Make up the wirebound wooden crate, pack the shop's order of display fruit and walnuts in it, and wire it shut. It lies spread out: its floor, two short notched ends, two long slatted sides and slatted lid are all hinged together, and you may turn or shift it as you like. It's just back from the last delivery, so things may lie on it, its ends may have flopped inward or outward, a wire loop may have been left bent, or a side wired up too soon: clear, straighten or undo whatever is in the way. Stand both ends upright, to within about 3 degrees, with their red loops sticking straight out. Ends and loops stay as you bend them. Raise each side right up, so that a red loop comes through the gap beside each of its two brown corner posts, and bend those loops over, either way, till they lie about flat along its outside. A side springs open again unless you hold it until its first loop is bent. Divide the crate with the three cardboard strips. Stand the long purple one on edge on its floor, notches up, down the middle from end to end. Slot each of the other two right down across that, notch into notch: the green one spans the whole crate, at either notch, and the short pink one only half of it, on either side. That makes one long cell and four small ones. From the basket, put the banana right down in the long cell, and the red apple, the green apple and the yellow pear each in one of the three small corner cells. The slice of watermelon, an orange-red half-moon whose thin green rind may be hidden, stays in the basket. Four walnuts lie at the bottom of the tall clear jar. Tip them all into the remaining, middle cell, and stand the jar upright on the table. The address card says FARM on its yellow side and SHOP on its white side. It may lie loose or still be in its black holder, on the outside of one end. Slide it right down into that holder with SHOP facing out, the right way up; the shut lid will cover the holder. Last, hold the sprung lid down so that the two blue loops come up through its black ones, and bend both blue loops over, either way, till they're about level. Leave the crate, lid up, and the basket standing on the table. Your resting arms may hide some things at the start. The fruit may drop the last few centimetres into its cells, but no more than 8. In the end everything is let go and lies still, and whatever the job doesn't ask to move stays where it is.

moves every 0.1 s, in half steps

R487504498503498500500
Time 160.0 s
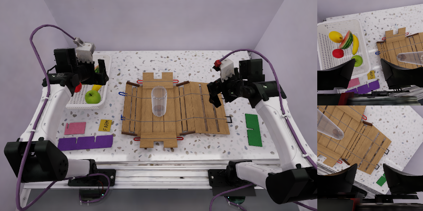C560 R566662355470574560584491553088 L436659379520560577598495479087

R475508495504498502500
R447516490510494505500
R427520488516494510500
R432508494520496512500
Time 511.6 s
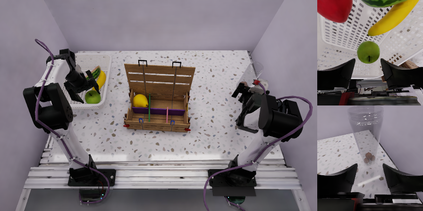C560 R620696385534513593594502465086 L417697375507599515586486550086

L507542515
L507538515
L507528515
L507524512
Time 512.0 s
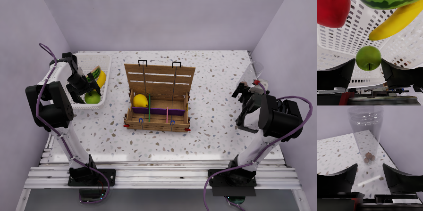C560 R620696385534513593594502465086 L417702376507599515586486550086

L508514509
L508508506
L507504505498500501470
L505504503498500501470
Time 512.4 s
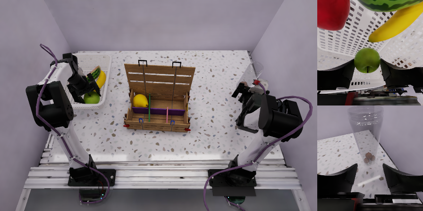C560 R620696385534513593594502465086 L416703376507599516586486549078

L507504502498500501477
L505502503498500501480
L507494502498500501481
L507488502498500501481
L507466502
L507442502
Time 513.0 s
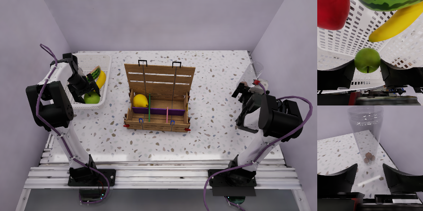C560 R620696385534513593594502465086 L416702376507599515586486549076

L508404504
L508378504
L521358490498504504490
L535350476494508505490
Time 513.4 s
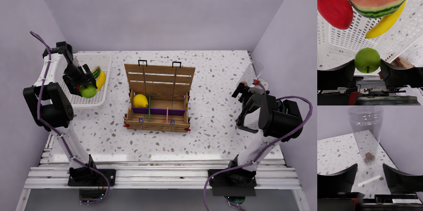C560 R620696385534513593594502465086 L416687380507598519586485549076

L559356455491516511490
L577362443493522516490
L591382431498526523490
L593388424508528525490
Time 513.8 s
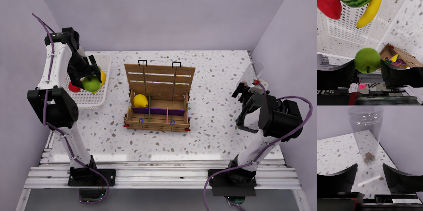C560 R620696385534513593594502465086 L428671376504599516592490537076

L585392431519526526490
L576400438528524524490
L560424447526518522490
L559450453521516522490
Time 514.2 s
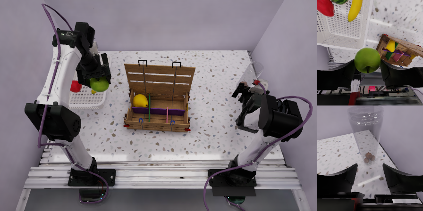C560 R620696385534513593594502465086 L441658367499596527598495521076

L564462462521516522490
L569466468521518522490
L575472468518520521490
L572474468517518523490
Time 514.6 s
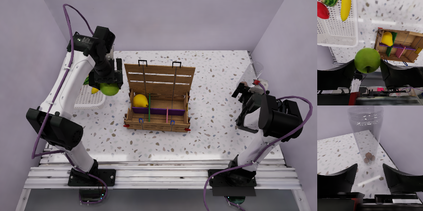C560 R620696385534513593594502465086 L454656361495595532600503506076

L569482468514516522490
L567494465508518528490
L563506460502518530490
L551512465499514530490
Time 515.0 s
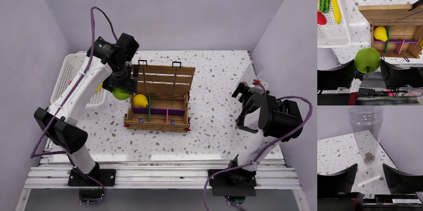C560 R620696385534513593594502465086 L467656355491593534599513492076

L550530469496514532490
L546538474497512534490
L534530479499510530490
L526536481502508527490
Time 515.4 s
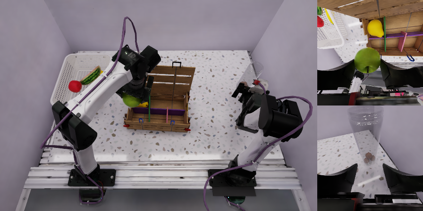C560 R620696385534513593594502465086 L476663351483594531595524480076

L514538486502504524490
L508538488504502520490
L509534498507500515490
L508530504508500509490
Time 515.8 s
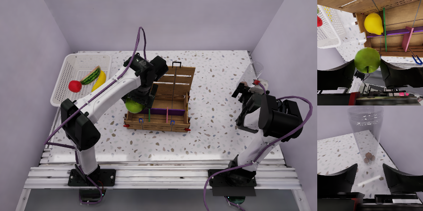C560 R620696385534513593594502465086 L478670348477593529592530476076

L504524507509498508490
L504518507510498505490
L504514507510498505490
L505512506510498505490
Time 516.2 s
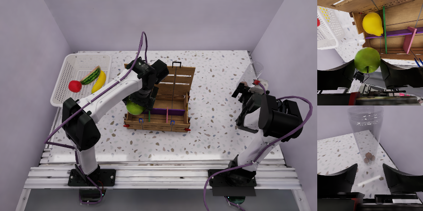C560 R620696385534513593594502465086 L478674348476593528592531476076

L504510505511498504490
L504510505510498505490
L503508503510498505490
L504498505511498504490
